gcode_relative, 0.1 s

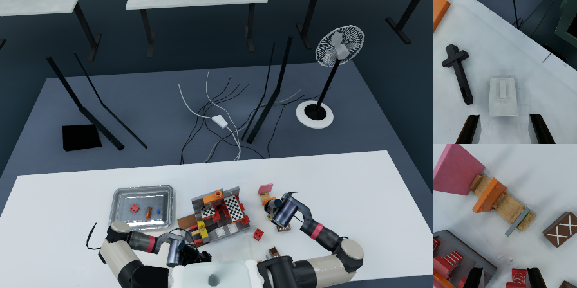R 342 -317 167, 34 0 -94, -66 -71 -24, 40. L 124 36 53, -20 -51 -84, -67 70 -26, 47. Camera -96 -14 1426, 57 -3 -82, -8 -100 -2

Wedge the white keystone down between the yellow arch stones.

T1 G91 G1 X0.0 Y0.0 Z0.0 A0.0 B0.0 C0.0 S38.9
T2 G91 G1 X-0.8 Y-2.5 Z-3.6 A0.0 B0.0 C0.3 S48.0
